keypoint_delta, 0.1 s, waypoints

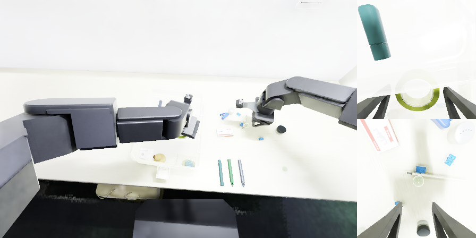R 313 576 337, 1 100 2, 27 -2 96, 43. L 4 547 280, 5 98 17, 94 1 -33, 76. Base. Camera 645, -1 86 52, 100 1 0

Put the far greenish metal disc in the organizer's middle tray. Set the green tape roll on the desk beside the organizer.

R495500508495501501505499507 L500500500504500500495500503 B500500500
